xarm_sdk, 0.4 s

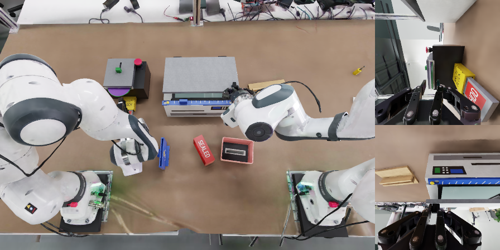R 396 -151 214, 76 -1 -65, 2 100 1, 15. L 388 368 113, 97 24 0, 0 0 -100, 31. Camera -14 35 938, 32 2 -95, 0 -100 -2
right.set_servo_cartesian([396.2, -151.5, 213.6, 179.6, 49.5, 178.8])
right.set_gripper_position(148)
left.set_servo_cartesian([388.3, 368.2, 112.5, -90.2, 0.3, -76.1])
left.set_gripper_position(306)

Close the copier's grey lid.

right.set_servo_cartesian([395.4, -149.9, 190.3, 179.7, 50.2, 179.4])
right.set_gripper_position(0)
left.set_gripper_position(301)
